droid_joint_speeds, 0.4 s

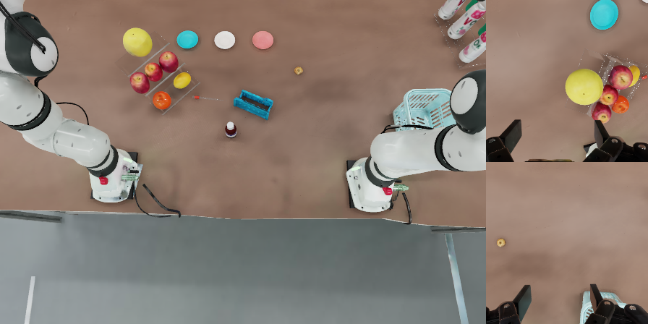R joints -1 -15 -3 -111 0 100 -11, 490 -551 448, 5 1 -100, 14 -99 0, 72. L joints -16 4 0 -91 9 84 11, 525 440 428, -14 18 -97, -42 -90 -11, 87. Camera -280 -21 1177, 26 1 -96, 4 -100 0

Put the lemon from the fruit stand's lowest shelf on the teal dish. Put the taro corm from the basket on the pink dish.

[-0.01, -0.26, -0.16, -0.47, 0.02, 0.19, -0.56, 0.17, -0.15, 0.05, -0.14, -0.25, 0.22, 0.07, 0.06, 0.00]
